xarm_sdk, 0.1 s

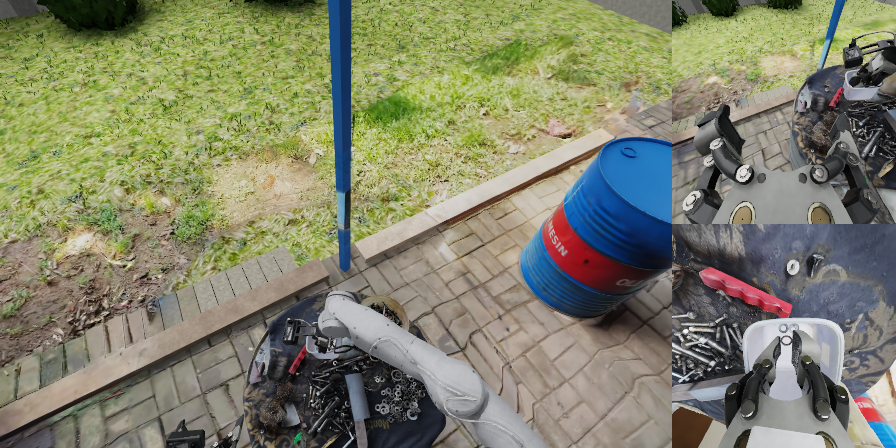R 574 33 43, 11 21 -97, 89 -47 0, 14. L 456 338 194, 92 -27 -28, -29 -96 0, 121. Camera 222 125 1115, 56 -23 -79, -38 -93 0
right.set_servo_cartesian([573.9, 33.4, 42.6, -179.9, -13.9, 62.2])
right.set_gripper_position(101)
left.set_servo_cartesian([456.0, 338.1, 193.8, 180.0, -73.9, -16.5])
left.set_gripper_position(850)

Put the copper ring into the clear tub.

right.set_servo_cartesian([573.7, 34.0, 44.2, -179.9, -14.0, 62.2])
right.set_gripper_position(80)
